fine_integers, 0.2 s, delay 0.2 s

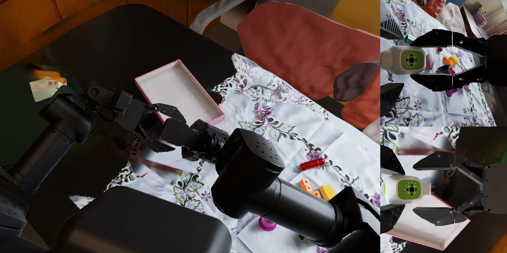R 442 79 142, 42 46 -78, 90 -8 43, 50. L 449 117 131, 14 -88 -45, -90 8 -43, 73. Camera 25 -70 876, 52 19 -83, 34 -94 0
44241,7886,14153,-20553,-21143,-10267,4976,44901,11664,13100,13469,-19204,12895,7314

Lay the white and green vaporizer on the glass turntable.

44224,7897,14164,-20552,-21145,-10267,714,44907,11664,13090,13497,-19186,12899,3352
